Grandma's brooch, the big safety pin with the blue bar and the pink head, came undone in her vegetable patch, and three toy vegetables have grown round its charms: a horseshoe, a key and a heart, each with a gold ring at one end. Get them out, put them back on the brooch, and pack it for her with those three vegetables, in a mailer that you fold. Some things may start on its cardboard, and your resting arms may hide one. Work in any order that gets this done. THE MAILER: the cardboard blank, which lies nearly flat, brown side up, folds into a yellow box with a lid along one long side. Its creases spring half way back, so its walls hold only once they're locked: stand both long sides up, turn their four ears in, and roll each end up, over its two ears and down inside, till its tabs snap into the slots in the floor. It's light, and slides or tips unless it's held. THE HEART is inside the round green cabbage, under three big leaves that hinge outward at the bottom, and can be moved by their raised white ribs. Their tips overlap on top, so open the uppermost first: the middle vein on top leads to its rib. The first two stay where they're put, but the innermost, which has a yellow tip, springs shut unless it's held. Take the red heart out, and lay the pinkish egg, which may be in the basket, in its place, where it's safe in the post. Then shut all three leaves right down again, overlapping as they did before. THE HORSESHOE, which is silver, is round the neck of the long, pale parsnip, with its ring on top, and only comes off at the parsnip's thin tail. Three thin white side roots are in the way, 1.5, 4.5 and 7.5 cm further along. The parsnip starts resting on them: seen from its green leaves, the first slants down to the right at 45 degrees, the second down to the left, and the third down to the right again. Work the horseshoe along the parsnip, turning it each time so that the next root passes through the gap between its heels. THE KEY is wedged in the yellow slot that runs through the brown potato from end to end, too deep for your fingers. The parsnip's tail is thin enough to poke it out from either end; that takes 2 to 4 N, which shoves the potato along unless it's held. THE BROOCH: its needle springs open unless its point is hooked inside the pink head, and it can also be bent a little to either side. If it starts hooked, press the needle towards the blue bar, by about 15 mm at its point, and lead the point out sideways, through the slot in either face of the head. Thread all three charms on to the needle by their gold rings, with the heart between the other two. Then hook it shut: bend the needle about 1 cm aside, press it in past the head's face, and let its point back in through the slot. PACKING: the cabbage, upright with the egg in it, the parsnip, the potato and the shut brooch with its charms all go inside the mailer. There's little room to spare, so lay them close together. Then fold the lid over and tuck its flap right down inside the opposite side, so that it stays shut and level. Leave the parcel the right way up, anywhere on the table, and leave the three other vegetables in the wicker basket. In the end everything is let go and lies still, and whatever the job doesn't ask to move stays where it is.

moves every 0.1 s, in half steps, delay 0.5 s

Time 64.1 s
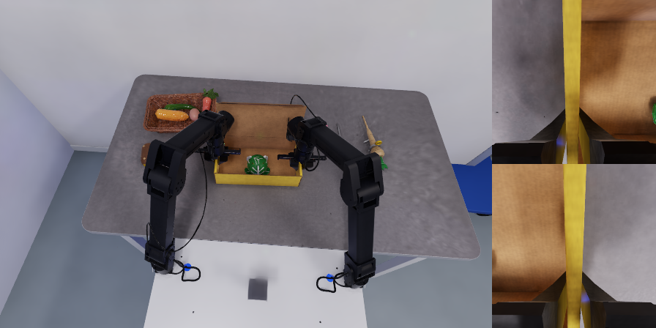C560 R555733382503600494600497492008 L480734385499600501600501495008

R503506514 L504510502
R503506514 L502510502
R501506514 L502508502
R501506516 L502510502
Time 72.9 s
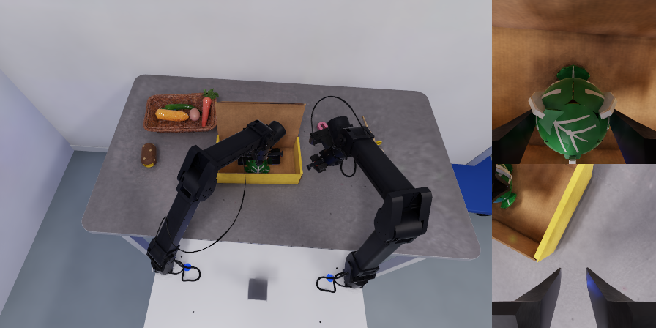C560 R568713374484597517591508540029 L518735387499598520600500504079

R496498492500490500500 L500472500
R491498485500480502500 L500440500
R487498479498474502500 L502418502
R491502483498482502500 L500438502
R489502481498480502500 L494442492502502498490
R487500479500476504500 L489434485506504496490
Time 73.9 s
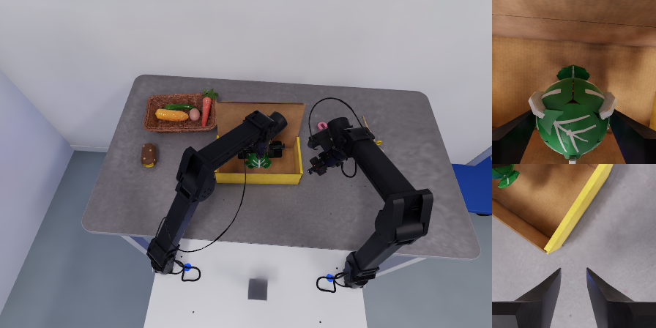C560 R565712371480597515585509552029 L518724387500598520600499504079

R484500475500472506500 L460472438496510504490
R486500475500472506500 L462478436500512500490
R484500475500472506500 L462482436502512498490
R489502481498480504500 L480484461504508498490
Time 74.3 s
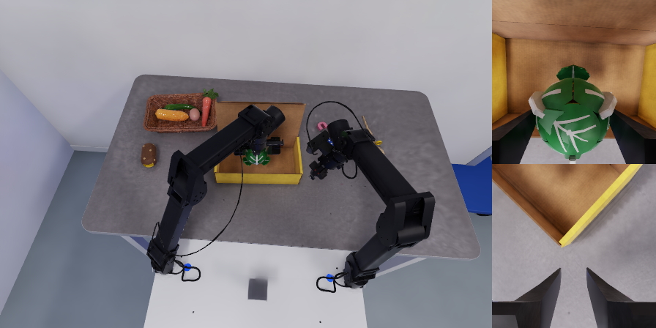C560 R563711367476596512575511565029 L515712383503597522600497501079

R489500481500480504495 L480490463504508498490
R489500479500478506495 L471496452502510498490
R484500475500474508500 L460494440502512498490
R489500481500482506500 L478492461504510498490
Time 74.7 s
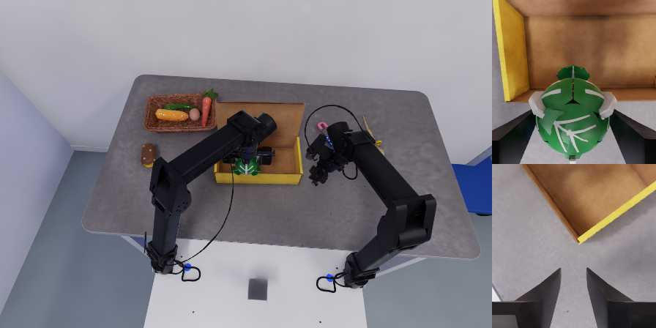C560 R560711362471595509562512578029 L506708370501598519600500495078

R489500481500480506500 L480504463504510498490
R487500479502478506500 L473518454504510498490
R484500473502474508500 L464522444502512498490
R489500481500482506500 L480510467504510498490
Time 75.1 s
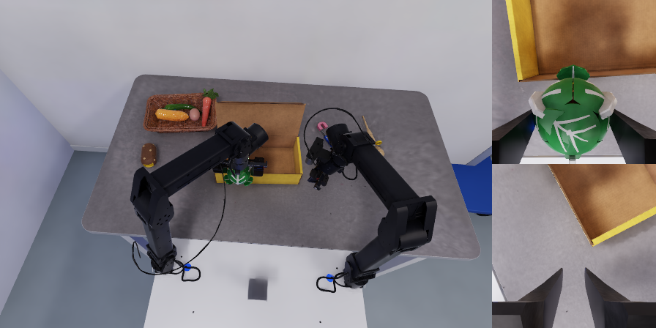C560 R558710359467594505551513585025 L500707360502598519599500490078

R489500481500482506500 L486522475504510498490
R487500477500478508500 L484538469504510496490
R484498473503474510500 L478548461504512498490
R489500479500482508500 L489528477504508496490
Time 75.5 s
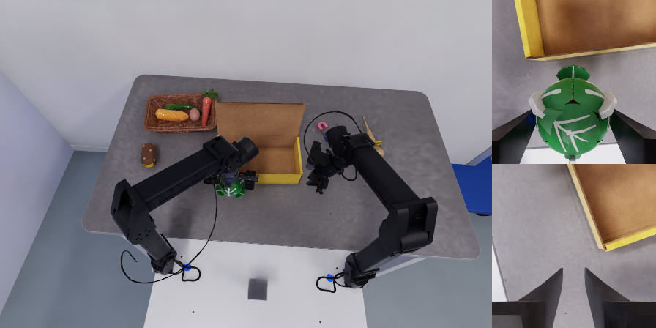C560 R556710356464593503539512591025 L494710351503598518599500484078

R489500481502482508500 L491532481504508496490
R487500479502478508500 L489544477504510496490
R485498477503476510500 L484550471502512498490
R489498479500482508500 L493532480504510496490
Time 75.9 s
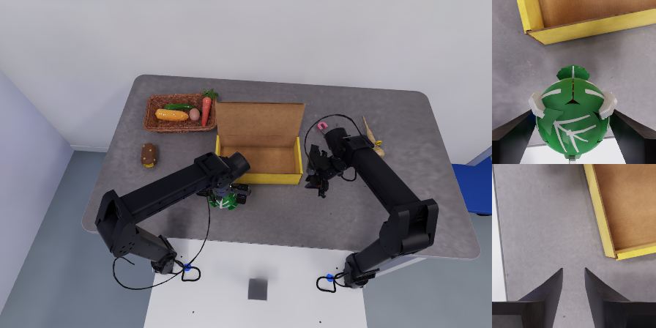C560 R554709352460592500526511596025 L489717343504598518598500478078

R489498479502482508500 L504526494506506496490
R487498477502480508500 L506526500504504496490
R487500479502480508500 L506526504
R489500481500484508500 L506520504
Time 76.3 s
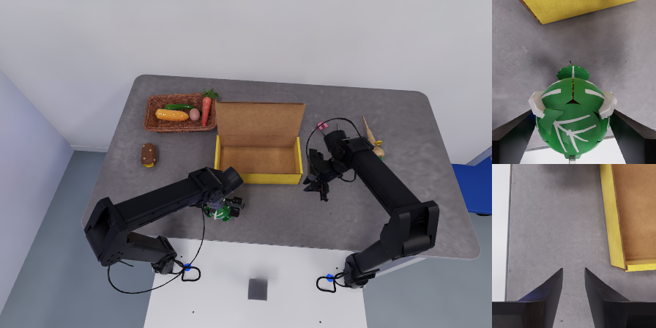C560 R552709349456590497513509599025 L485726337505598518596500473078

R493500482500488506500 L506514504
R493498482500488508500 L506504504
R491498481500486508500 L506498506
R489500479500484508500 L504498504
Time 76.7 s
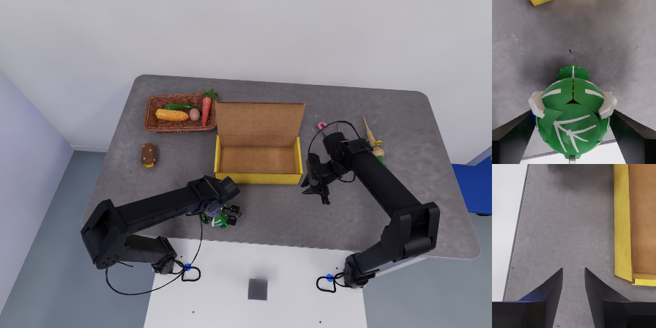C560 R550708346453588495501506600025 L483733335506598518595500470078

R489500479500484508500 L504498504
R491498481500484508500 L504498504
R493498486500490506500 L504498504
R495500490 L504498504
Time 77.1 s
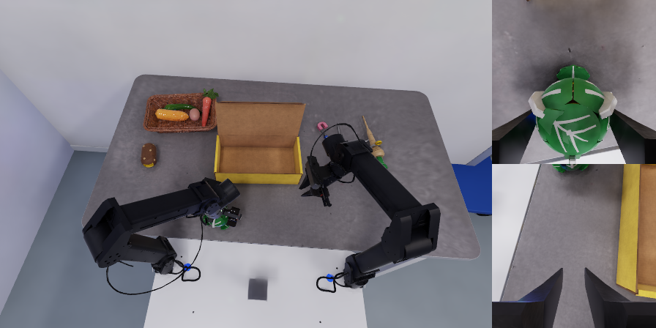C560 R549708344451587493492504600025 L484735335506598519595500470078

R498502492 L504498504
R498502494 L502498502
R498500494
R498500494
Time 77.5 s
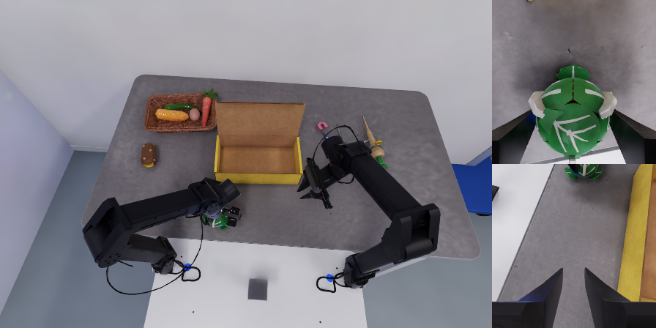C560 R548708341448585490483501599025 L484735335506598519595500470078

R498500494
R498500494
R498500494
R500500496
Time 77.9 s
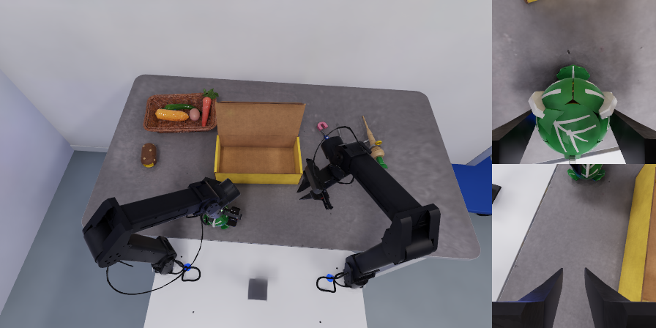C560 R547708341448585490482500598025 L484735335507598519595499470078

hold
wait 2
L500500500500500500514
L500500500500500500510
L500498500500500500507
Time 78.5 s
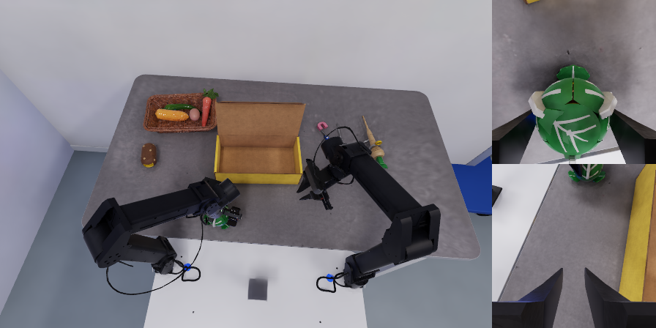C560 R547708340447584489482501598025 L484735335507598520595499470078

hold
hold
hold
L498472492
L495442486
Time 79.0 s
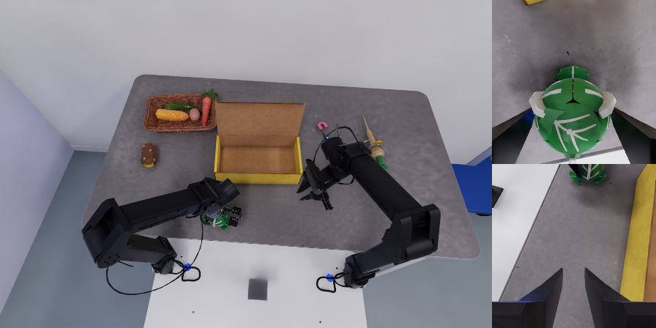C560 R547708340447584489481501598025 L484735335508598520595499470086

L495436484
L487456489496484498492
L486468495494468494492
L490480501491458491488
L492490502491458489492
L492496502491456489490
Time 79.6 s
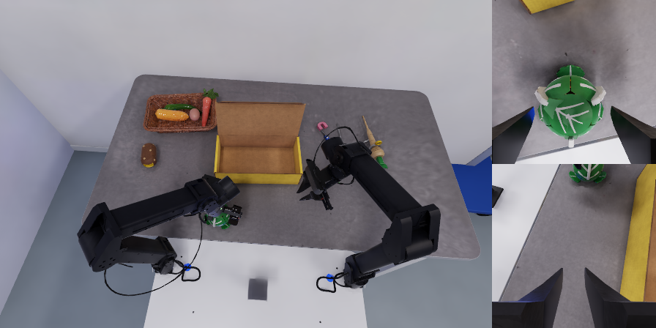C560 R547708340447584489482501598025 L485728334509597520595498468086

L494494504491456489493
L494494506491456489491
L494494506491456489494
L494494504491456489488
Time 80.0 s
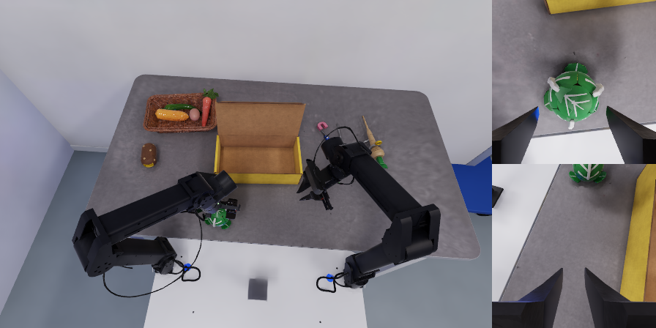C560 R547708340447584489482501598025 L483722334509598519599493486074

L494494504491456489491
L494494506491456489487
L494494506489456491491
R470504498502498500500 L496494504492462493488
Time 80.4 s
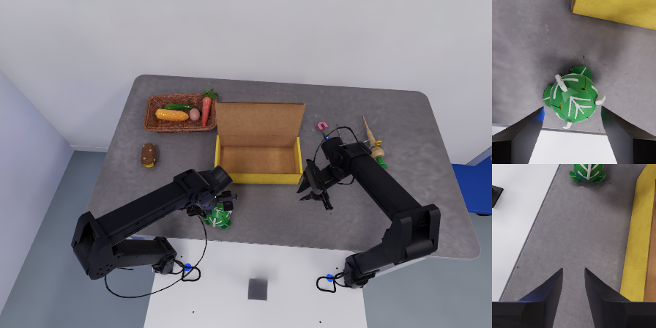C560 R547708340447584489482501598025 L481721336512598517597485517061

R440510496504494500500 L496496502492466493492
R426512499506494502500 L494496502492470493500
R426514503 L494496502492470495493
R426514503504500498500 L496496502492470495493
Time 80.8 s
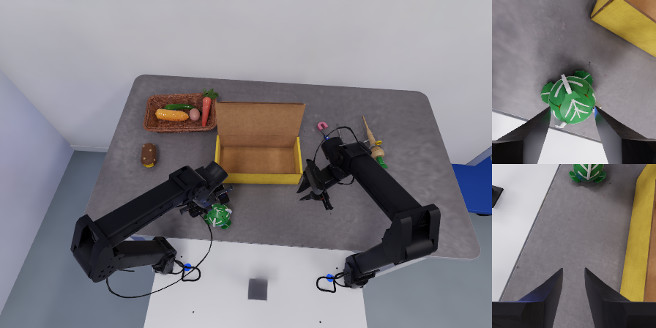C560 R547708340447584489482501598025 L480719338514598516590480540047

R426514503504500498500 L496496502492470495500
R426512505 L494496502492470495494
R424510507 L494498502492470495494
R422510507504506498500 L494498502492470495500
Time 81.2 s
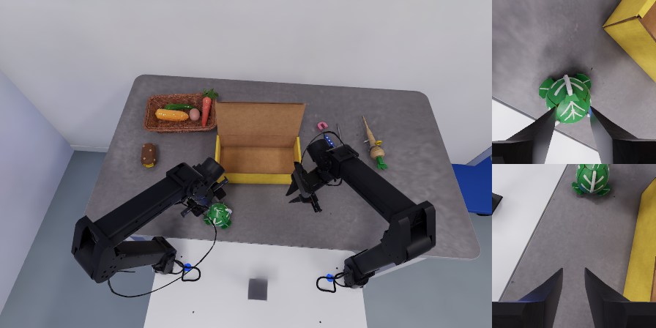C560 R537709338446583487476500597025 L480718339516598515578478559036

R422510507502508498500 L496496502492470495491
R422512505500510498500 L494496502492470495492
R424512505500510498500 L494498502490470495495
R430518504500508500500 L494498500490472495491
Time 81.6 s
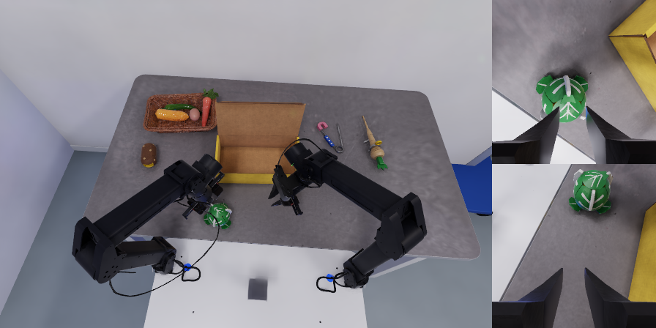C560 R523712336447584486474500597025 L479717340518597514565478573027

R442522506502508500500 L496498500492476497492
R452522505502508500500 L496498500492480497495
R460516506502506500500 L496498500494484498500
R466514508502506500500 L498500498494486498500
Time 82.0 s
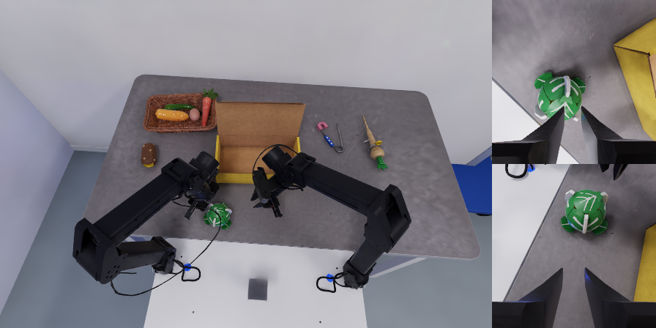C560 R508714335448584486477501597025 L478717341519597513550479584018

R476510507 L498500498496490500500
R487504509 L496498500492478497500
R491500509 L492496502488466495500
R493500508 L492496502486458493495
